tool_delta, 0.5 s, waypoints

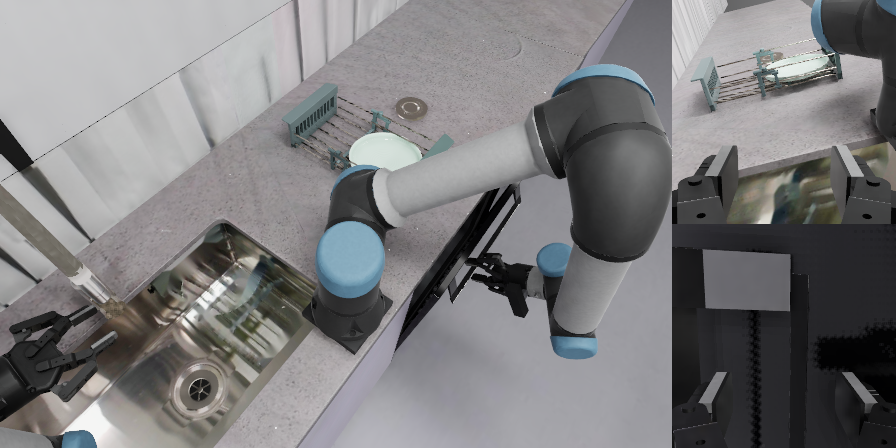R 363 1006 552, -66 55 51, -44 -83 34, 50. L -371 629 247, 64 21 74, 70 22 -68, 45. Camera 856, 0 82 57, 100 0 0

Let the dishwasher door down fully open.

R500510497454500500499 L500499500499498500501
